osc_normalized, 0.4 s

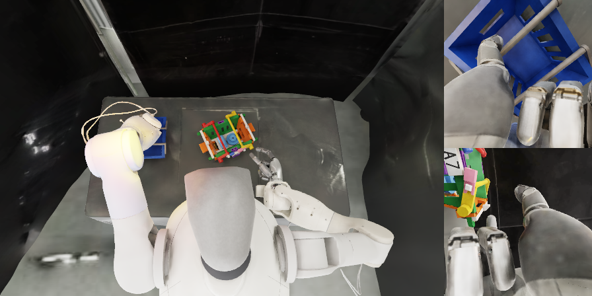R 374 -142 153, 65 76 -7, -52 51 68, 49, tips -53 -65 200, -51 -126 201, -25 -77 96, -5 -80 91, 13 -87 82. L 484 337 114, -22 49 -84, 98 11 -19, 91, tips -59 46 197, -61 154 196, -25 77 98, -4 79 93, 14 85 83. Camera 47 2 1210, 32 -1 -95, -3 -100 0

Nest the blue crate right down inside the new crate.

[0.000, 0.000, 0.000, 0.000, 0.000, 0.000, -0.02, 0.000, 0.000, 0.000, 0.000, 0.000, 0.000, 0.000, 0.000, 0.000, 0.000, 0.000, 0.000, 0.000, 0.000, 0.000, -0.007, 0.017, -0.034, 0.000, 0.000, 0.000, -0.99, 0.000, 0.000, 0.000, 0.000, 0.000, 0.000, 0.000, 0.000, 0.000, 0.000, 0.000, 0.000, 0.000, 0.000, 0.000]
